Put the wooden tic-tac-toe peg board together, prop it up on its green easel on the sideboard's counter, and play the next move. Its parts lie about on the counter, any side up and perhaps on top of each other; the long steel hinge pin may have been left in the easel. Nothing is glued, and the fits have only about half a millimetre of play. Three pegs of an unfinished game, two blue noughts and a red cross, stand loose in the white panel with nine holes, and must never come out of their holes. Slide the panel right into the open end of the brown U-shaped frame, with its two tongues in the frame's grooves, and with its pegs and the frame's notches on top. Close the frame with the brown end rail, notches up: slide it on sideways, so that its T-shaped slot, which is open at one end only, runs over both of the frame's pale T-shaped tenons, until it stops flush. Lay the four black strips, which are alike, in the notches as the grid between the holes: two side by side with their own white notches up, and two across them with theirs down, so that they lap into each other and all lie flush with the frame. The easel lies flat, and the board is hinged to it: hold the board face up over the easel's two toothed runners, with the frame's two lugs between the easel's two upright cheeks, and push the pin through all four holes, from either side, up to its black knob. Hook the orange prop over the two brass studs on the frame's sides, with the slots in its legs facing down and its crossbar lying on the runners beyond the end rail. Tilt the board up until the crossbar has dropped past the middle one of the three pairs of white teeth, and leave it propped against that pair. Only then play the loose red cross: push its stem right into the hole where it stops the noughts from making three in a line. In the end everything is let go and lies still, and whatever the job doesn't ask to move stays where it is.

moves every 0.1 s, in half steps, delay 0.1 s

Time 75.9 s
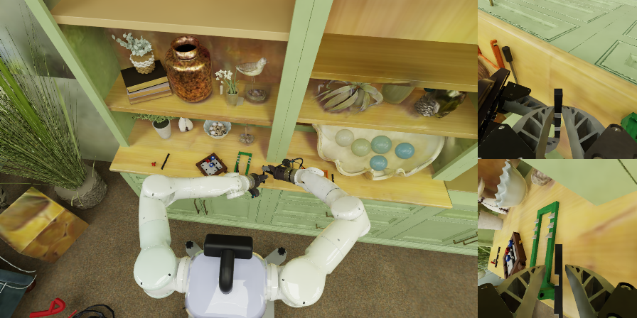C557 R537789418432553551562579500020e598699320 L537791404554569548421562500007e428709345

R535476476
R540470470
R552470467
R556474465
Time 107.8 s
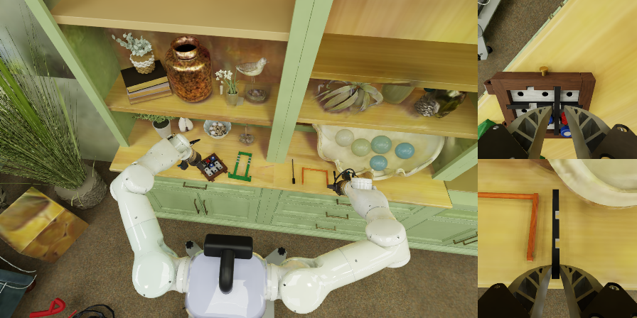C557 R630794396503586551600501491007e613685295 L456792424527594522436500577016e416683341

R430498504511498521494 L569490488501488482506
R414494509516496525494 L585486485501484478500
R418496507513496523494 L581486483501486480500
R430498506511498519494 L569488486501490484500
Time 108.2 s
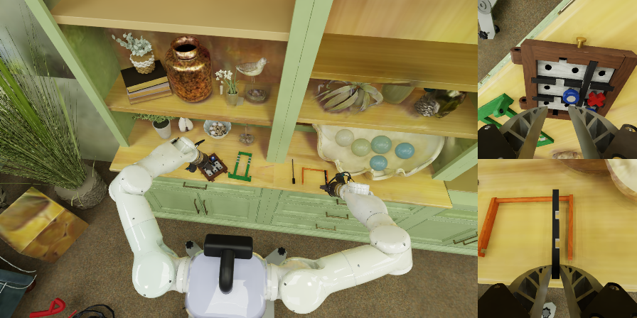C557 R615794396489581557598517494007e614687291 L470790422536590526429508570021e415683340

R442498505509498515494 L555490489499492486500
R450500503507498514494 L548492491499492488500
R442498503509498517494 L558490491501488486500
R430498504511496521494 L569488488501488482500
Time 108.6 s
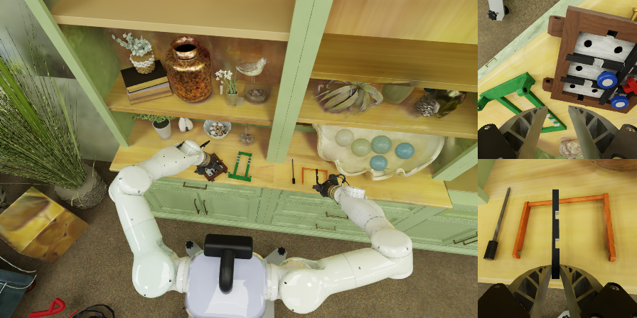C557 R604793398480576562596528497007e615689289 L481788421542586530425514565021e415684340

R438498502509496519494 L563490486499490484500
R452500503507498514494 L547492489499492488500
R448498505509498515494 L553490489501492488500
R438498504509498517494 L561490488501490486500
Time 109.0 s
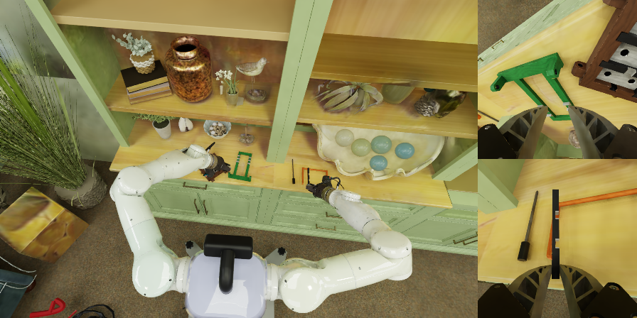C557 R593793398470568567592540501007e615691289 L492785419548581533423521560021e415686340

R436500502509498517494 L565490486499490484500
R434498502509496517494 L565490486499490484500
R444500501507496516494 L557492487499492486500
R452500503507498514494 L549494485499492488500
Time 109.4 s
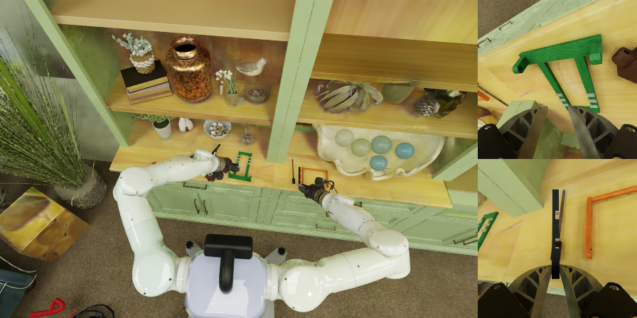C557 R581793399461560570586550506007e615693291 L505783417554575537421530554021e416688341

R442500503509498517494 L557492487501490488500
R428498504511496519494 L571488484501488484500
R436500502509496517494 L567490484499492484500
R448502501507496514494 L553494485499494488500
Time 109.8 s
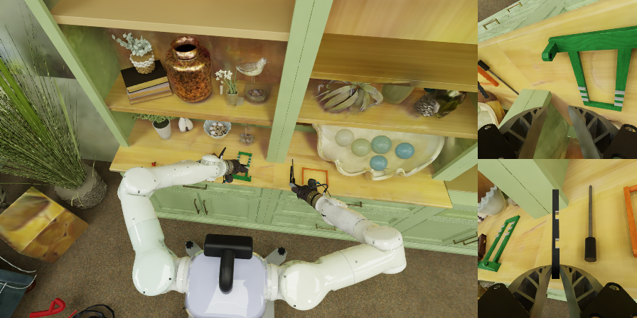C557 R569792400453549573579560511007e614695295 L516781416558569542421537548021e418691343

R448502503507498514494 L553494489499490488500
R440500504509498517494 L563492484499490486500
R424498503511496521494 L577488481499490482500
R414500503513496523494 L589486481499486480500
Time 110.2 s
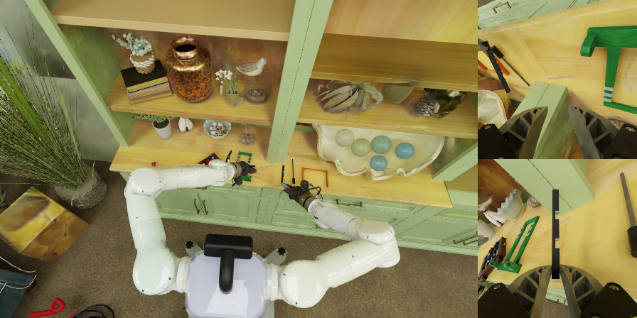C557 R556791400446538575571568517007e611699300 L528779415561563548421545542021e423695344

R424502505511496521494 L579490479499488482500
R440504502507496518494 L567494478499492486500e526534506
R472502504504498508494 L533498488500496494500e512522503
R492502502 L514500493
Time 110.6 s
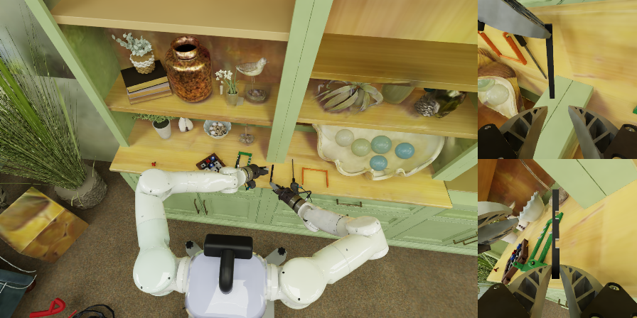C557 R544792400440526576562575523007e608704306 L540777412564557552423553536021e428699346

hold
hold
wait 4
L511512509
L521524515498498498500
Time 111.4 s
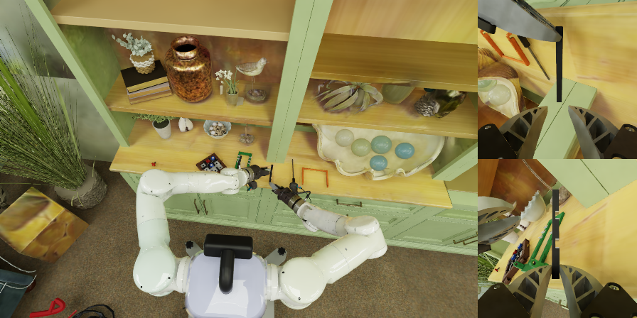C557 R544792401440526576562575523007e608705306 L540778413563557553423552536021e429701346

L523524511
L520520507
L517514509
L516512507
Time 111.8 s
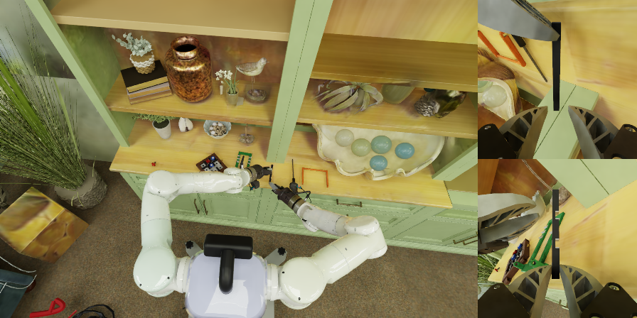C557 R544792401440526576562575523007e608705306 L544782415563557553423553535021e433704347

L514510505
L510508501
L508506502
L508506504
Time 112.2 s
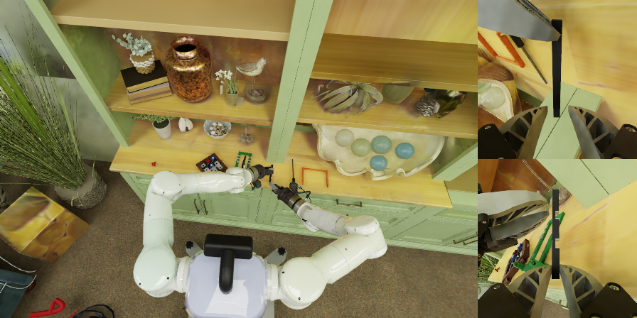C557 R544792401440526576562575523007e608705306 L546784416563557553423553535021e436705347

L510506503
L510506503
L508504502
L504502500
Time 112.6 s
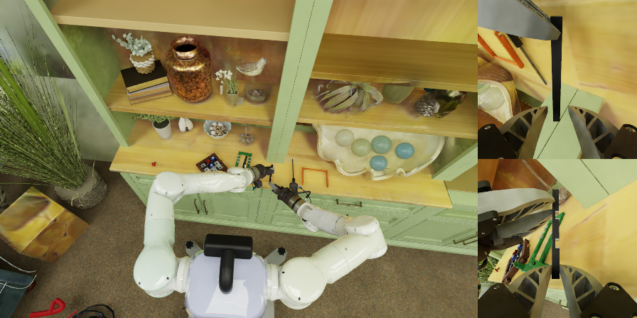C557 R544792401440526576562575523007e608705306 L547785417563557553423553535021e438706347

L504500498498500500478
L502500498498500500478
L502498500500500500490
L500498500500500500494
